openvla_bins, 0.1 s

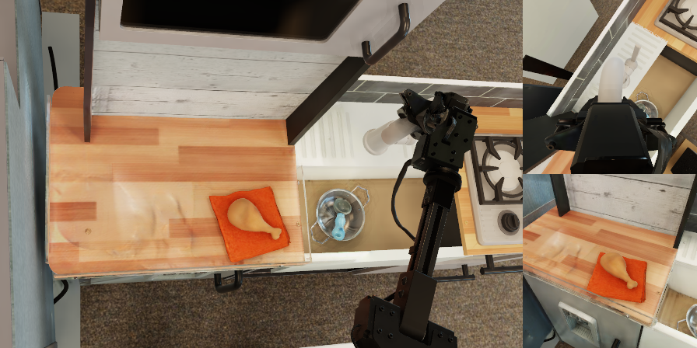R 221 -79 831, -4 -12 99, 56 82 12, 27. Camera 1025, 29 -25 -93

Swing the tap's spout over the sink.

130 130 128 132 124 115 102
